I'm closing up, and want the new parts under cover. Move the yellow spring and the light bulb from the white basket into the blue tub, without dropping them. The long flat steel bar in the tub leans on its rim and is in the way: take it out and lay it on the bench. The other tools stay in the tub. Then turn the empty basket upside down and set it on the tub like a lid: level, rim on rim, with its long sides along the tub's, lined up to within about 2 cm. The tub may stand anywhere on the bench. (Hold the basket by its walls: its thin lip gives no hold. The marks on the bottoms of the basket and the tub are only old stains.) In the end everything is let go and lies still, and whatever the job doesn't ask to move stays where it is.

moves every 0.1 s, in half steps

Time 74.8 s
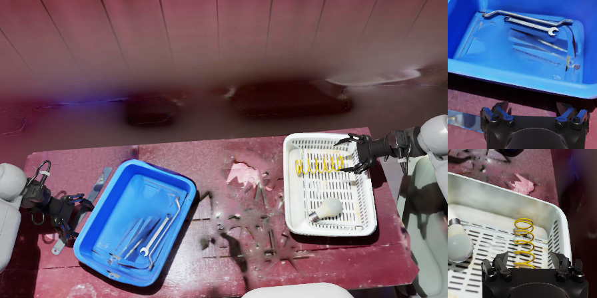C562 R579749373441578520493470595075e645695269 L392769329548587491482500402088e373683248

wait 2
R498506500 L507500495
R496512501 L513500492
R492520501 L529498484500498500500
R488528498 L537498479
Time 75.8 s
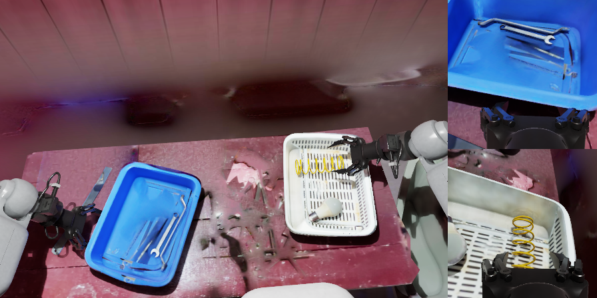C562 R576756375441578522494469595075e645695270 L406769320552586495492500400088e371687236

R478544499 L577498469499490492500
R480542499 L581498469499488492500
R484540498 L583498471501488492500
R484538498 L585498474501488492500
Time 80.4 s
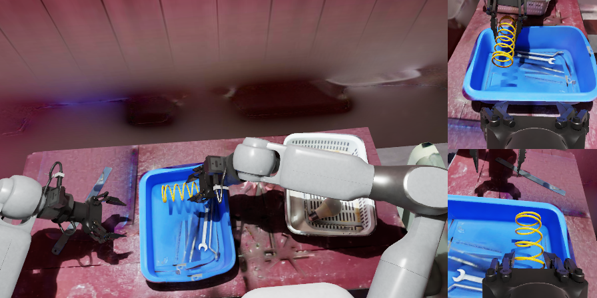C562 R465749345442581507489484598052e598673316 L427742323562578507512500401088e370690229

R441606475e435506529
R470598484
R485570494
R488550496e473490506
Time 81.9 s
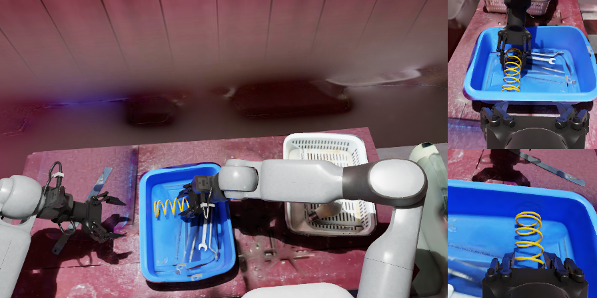C562 R458768342442581505488485598052e587674320 L427742323562578507512500401088e370690229

R503502505502500500519
R503500505502500500519
R502500502500500498517
R498496502500500500505
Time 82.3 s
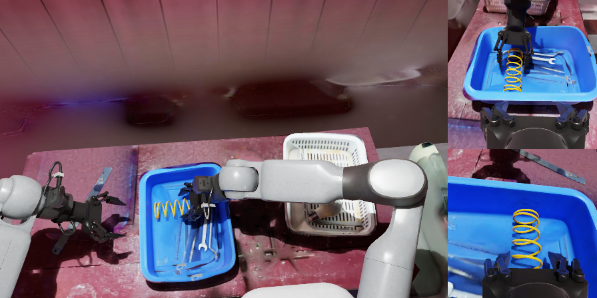C562 R459769342443582505488485598069e587674320 L427742323562578507512500401088e370690229

R498496502
R498494502
R498496502
R508470503
R518446503
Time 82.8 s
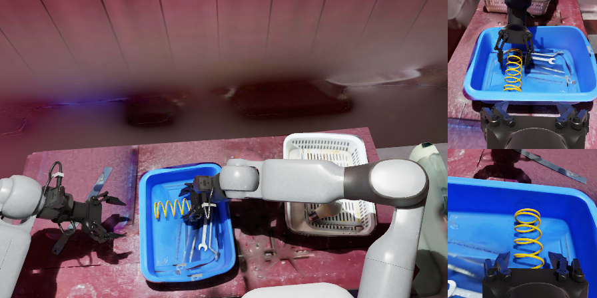C562 R460767342443582504488486598069e589671319 L427742323562578507512500401088e370690229

R539404508e536418459
R555380508e549398440
R593388517504500501512
R617410515498498500512
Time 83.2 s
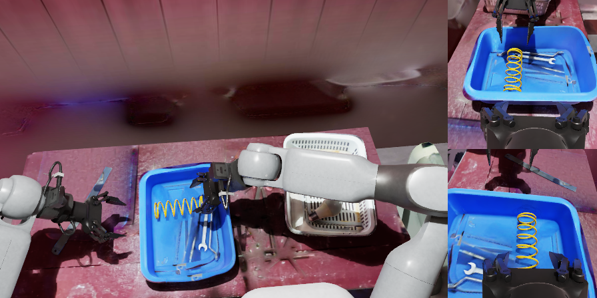C562 R474749341443582502486488598075e600658309 L427742323562578507512500401088e370690229

R639448516494498499509e596466423
R645470519494500499500e592478424
R651490515492500497500
R648490513492498501500
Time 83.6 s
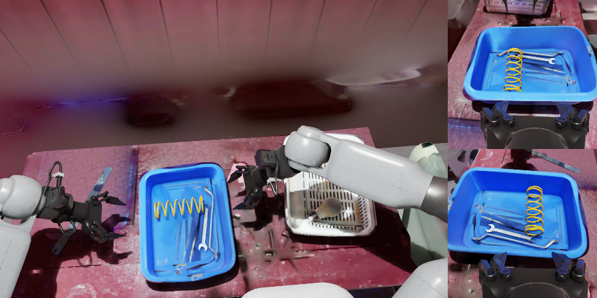C562 R502745341445583494481495598081e617656295 L427742323562578507512500401088e370690229

R647490515492500501500
R647490517492500501500
R645490515494500501500
R645492515494500499500
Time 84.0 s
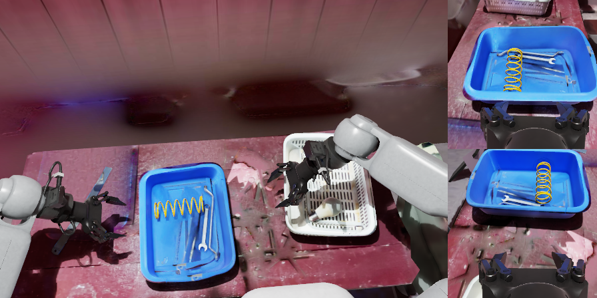C562 R532745342446583486478502598081e630661284 L427742323562578507512500401088e370690229

R646490513492500499500
R645490515492500499500
R643496516492500501500
R641500514492498501500
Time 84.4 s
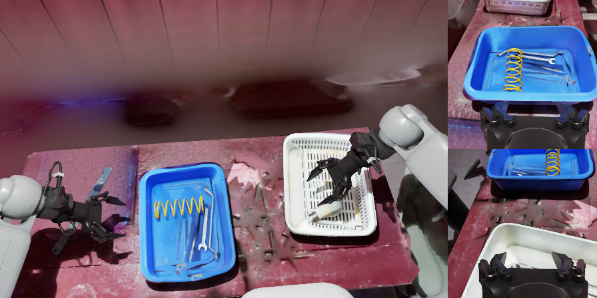C562 R561744342447582478475510596081e635664277 L427742323562578507512500401088e370690229

R626510512494500499500
R611518512494500497500
R586518508495500495500e441410520
R573516510497502492500
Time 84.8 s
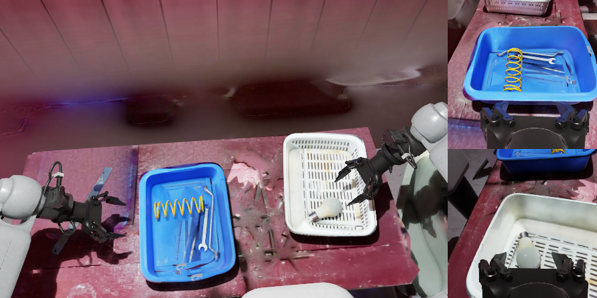C562 R580748343447580474474514595081e630655278 L427742323562578507512500401088e370690229

R536508505
R516502504
R499494504
R499494504
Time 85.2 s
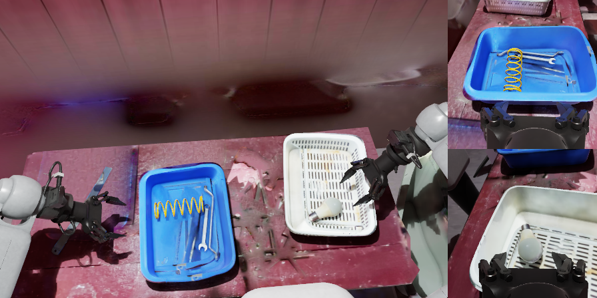C562 R583749343448581473474515595081e627652280 L427742323562578507512500401088e370690229

R499494504
R497494504
R497494504
R499496504
R499496504
R497496504
R497496504
R499496504
R499496504
R497496504
R497496504
R498496502
R498496502
R498496502
R499496504
R499496504
R497496504
R497496504
R500496502
R500496502
R497496504
R500498502
R500498502
R492514499
R486530496
R480554487
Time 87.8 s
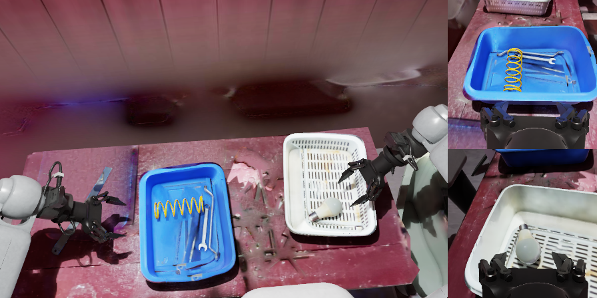C562 R581753344448582475475514596081e627652280 L427742323562578507512500401088e370690229

R474572482e489502519
R475570480498500500500e487500520
R478560481
R484542488
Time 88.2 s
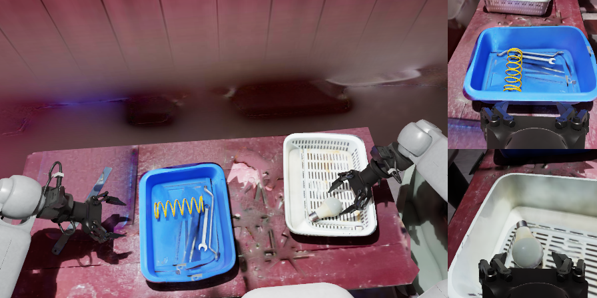C562 R577765341448582475475514596081e626653283 L427742323562578507512500401088e370690229

R487532490
R495516495500502500460
R496506497500500500460
R500500500500500500460
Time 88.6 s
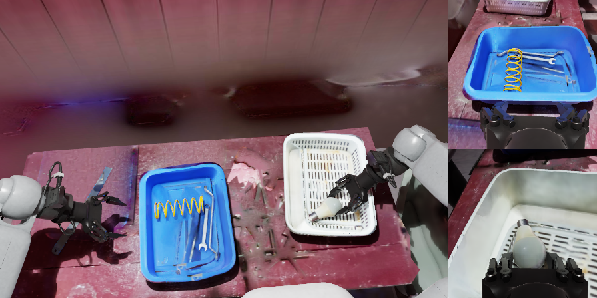C562 R576769340448582474476515596057e626654284 L427742323562578507512500401088e370690229

R500498502500500500460
R500498502500500500460
R500500502502500500460
hold
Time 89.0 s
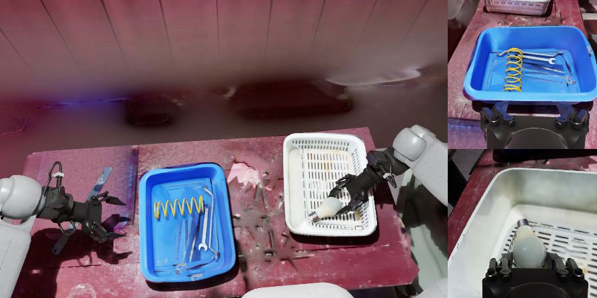C562 R576769340448582474476515596057e626654284 L427742323562578507512500401088e370690229

hold
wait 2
R496474499
R492448499
R478404499
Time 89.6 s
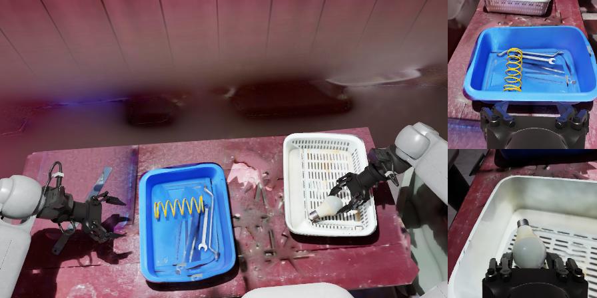C562 R575762339448581474476515596057e626652281 L427742323562578507512500401088e370690229

R470378498
R432384492
R399406484504502501490
R373444472504502501490
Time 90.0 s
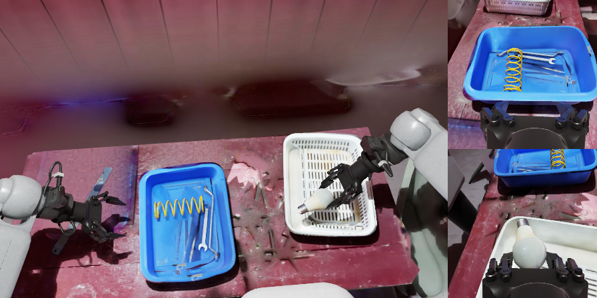C562 R560743337447581477479514597057e622642275 L427742323562578507512500401088e370690229

R363474468506502501490
R358492460
R359496458502500498490
R358498460502500498490
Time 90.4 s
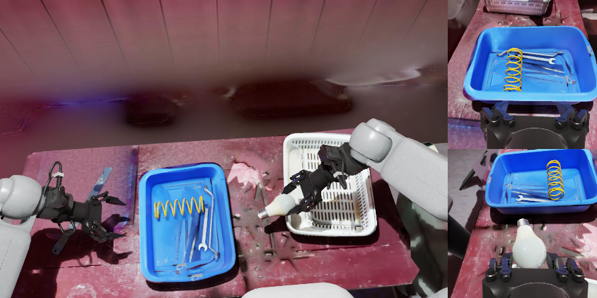C562 R532741331446582481482511598057e615636276 L427742323562578507512500401088e370690229

R361500456502500498490e462486527
R361502458502500498490e461492535
R357498455502500502490
R359500456502500500490
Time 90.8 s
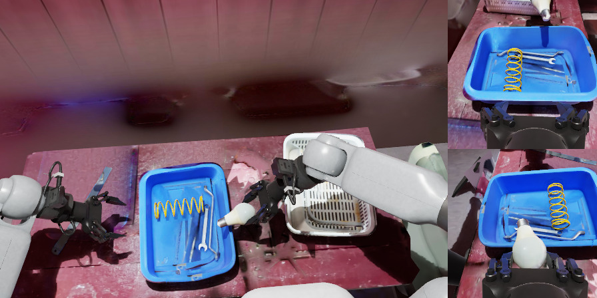C562 R504740325444582485486509599057e606633282 L427742323562578507512500401088e370690229

R361504456502500498490
R361518456502500498490e417494555
R365534457502500498490e414506563
R391570458
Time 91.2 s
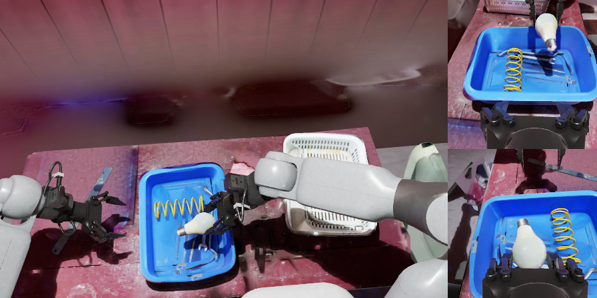C562 R480743320444582489489506599057e592631291 L427742323562578507512500401088e370690229

R416600464
R451606473
R471596480e470568570
R484572488e494564556
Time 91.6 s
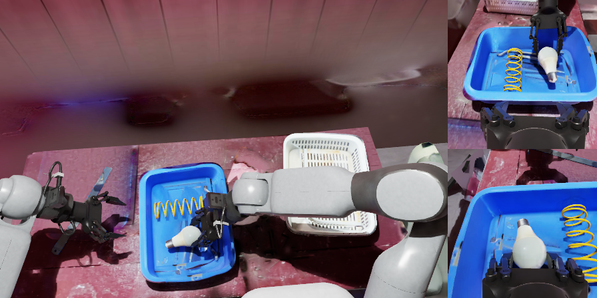C562 R469764316445583488488506599057e580640304 L427742323562578507512500401088e370690229

R486550488
R491522495
R494508497
R496502499
